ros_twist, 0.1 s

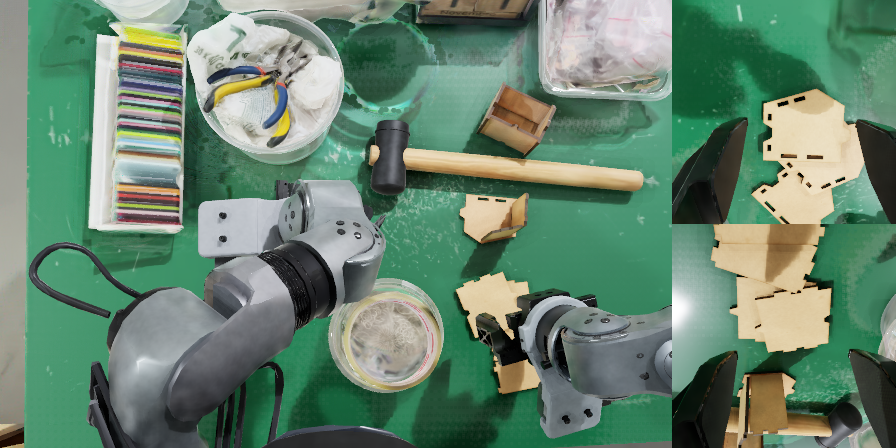R 184 -159 60, 20 13 -97, -20 98 9, 61. L 262 67 35, 3 29 -96, 100 -1 3, 63. Camera 162 12 742, 16 0 -99, -2 -100 0

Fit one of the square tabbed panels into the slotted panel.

right_twist: {linear: {x: -0.009, y: 0.010, z: -0.063}, angular: {x: -0.04, y: -0.09, z: 0.21}}
right_gripper: {position: 0.062}
left_twist: {linear: {x: -0.003, y: 0.003, z: -0.007}, angular: {x: 0.00, y: 0.04, z: 0.03}}
left_gripper: {position: 0.064}
